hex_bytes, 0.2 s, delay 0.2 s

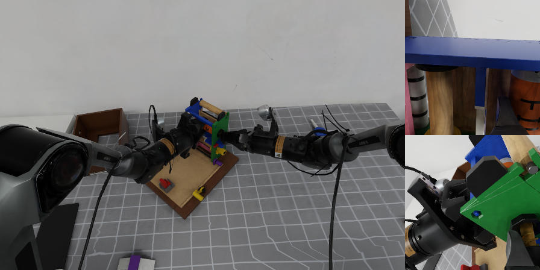R 51 466 399, -88 22 42, 42 78 47, 23. L -16 465 445, 64 19 74, 12 -98 14, 28. Camera 597, -2 75 66, 100 3 0

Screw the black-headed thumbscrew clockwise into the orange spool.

7FD8018048508078FAFFF800800800800800800FFF
